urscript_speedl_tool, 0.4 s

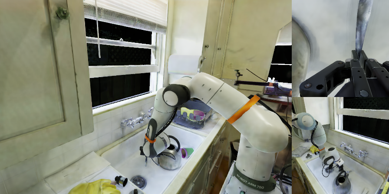R 25 739 931, -11 93 34, -99 -12 1, 9. Camera 621, 1 28 96, 100 -2 0

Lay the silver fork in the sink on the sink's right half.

speedl(in_tool([-0.102, -0.016, 0.084, 0.27, -0.10, 1.01]), a=5)
rq_move(255)
